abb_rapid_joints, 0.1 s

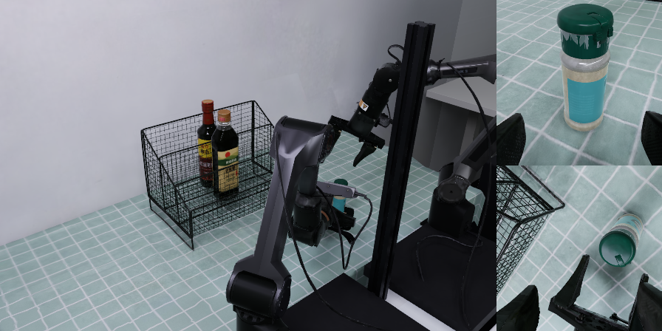R joints 27 67 -49 3 55 80, 222 -163 183, 28 23 -93, -74 -57 -36, 64. L joints -65 123 -38 2 -63 -4, 202 -117 50, 41 -85 -34, -90 -44 0, 74. Camera -473 694 735, 69 -55 -48, -62 -78 0
T_ROB_R: MoveAbsJ [27.1,66.9,-48.5,2.7,54.8,80.0], vmax, fine, tool0;
T_ROB_R: g_MoveTo 63.9;
T_ROB_L: MoveAbsJ [-64.7,122.9,-38.0,1.5,-62.9,-3.5], vmax, fine, tool0;
T_ROB_L: g_MoveTo 73.9;

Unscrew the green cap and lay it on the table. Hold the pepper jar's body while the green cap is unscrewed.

T_ROB_R: MoveAbsJ [27.5,77.3,-52.1,0.4,61.2,97.1], vmax, fine, tool0;
T_ROB_R: g_MoveTo 60.4;
T_ROB_L: MoveAbsJ [-64.8,123.5,-38.6,1.3,-63.9,-3.4], vmax, fine, tool0;
